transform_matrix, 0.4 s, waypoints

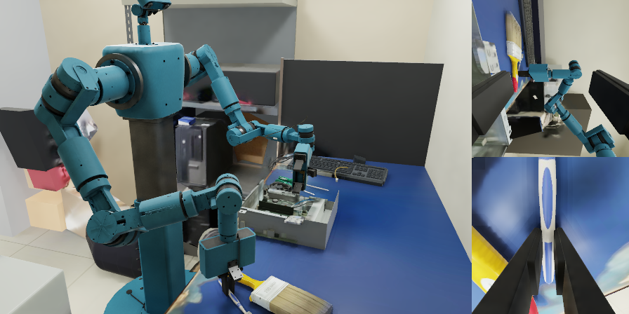R 464 -410 14, 0 -1 -100, -65 -76 0, 9. L 566 -57 195, 6 -100 -4, 0 -4 100, 72. Camera 753 -1146 671, -32 88 -34, 94 34 0
right matrix: 0.758 -0.653 0.000 0.464 -0.653 -0.758 -0.005 -0.410 0.003 0.004 -1.000 0.014; gripper: 0.009
left matrix: 0.998 -0.003 0.060 0.566 0.060 -0.043 -0.997 -0.057 0.006 0.999 -0.043 0.195; gripper: 0.072

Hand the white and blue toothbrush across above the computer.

right matrix: 0.764 -0.645 -0.001 0.463 -0.645 -0.764 -0.001 -0.410 0.000 0.002 -1.000 0.057; gripper: 0.000
left matrix: 0.998 -0.004 0.061 0.566 0.060 -0.043 -0.997 -0.056 0.006 0.999 -0.042 0.195
